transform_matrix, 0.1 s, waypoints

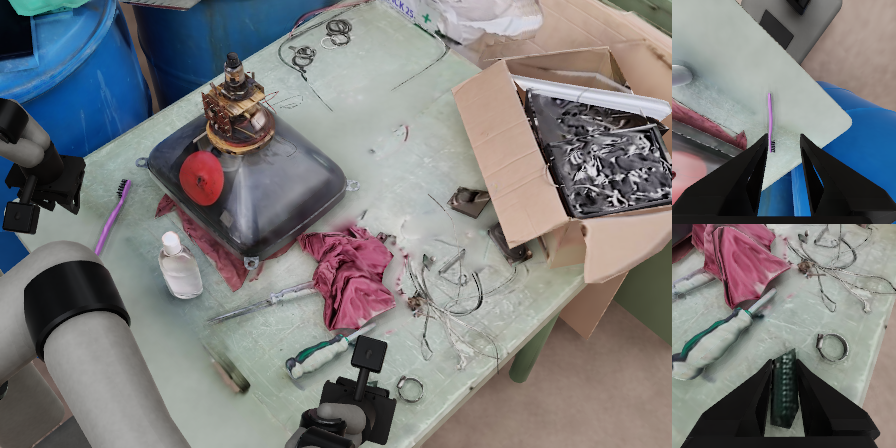R 357 -342 21, 60 34 -72, 48 -88 -2, 29. L 215 185 117, 3 0 -100, -58 82 -1, 37. Camera 5 -628 1086, 41 41 -82, 70 -71 0
right matrix: 0.639 0.478 0.602 0.357 0.335 -0.878 0.341 -0.342 0.692 -0.016 -0.722 0.021; gripper: 0.029
left matrix: -0.816 -0.577 0.025 0.215 -0.578 0.816 0.003 0.185 -0.023 -0.012 -1.000 0.117; gripper: 0.037

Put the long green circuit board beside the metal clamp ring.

right matrix: 0.631 0.488 0.604 0.358 0.351 -0.873 0.338 -0.343 0.692 -0.001 -0.722 0.015; gripper: 0.046
left matrix: -0.817 -0.577 0.019 0.215 -0.577 0.817 0.003 0.185 -0.017 -0.008 -1.000 0.117; gripper: 0.038
